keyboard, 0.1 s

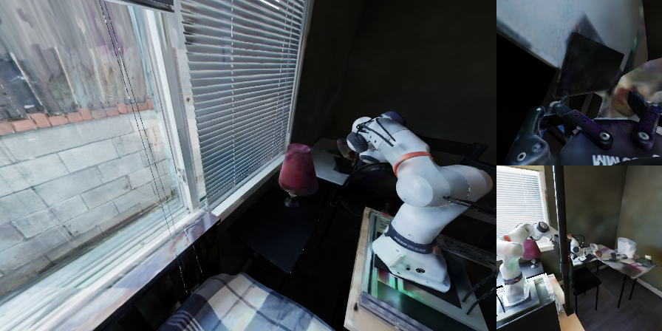R 854 690 1155, 1 68 74, 2 -74 68, 85. Camera 777, 1 52 85, 100 -2 0

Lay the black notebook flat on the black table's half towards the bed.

> x1
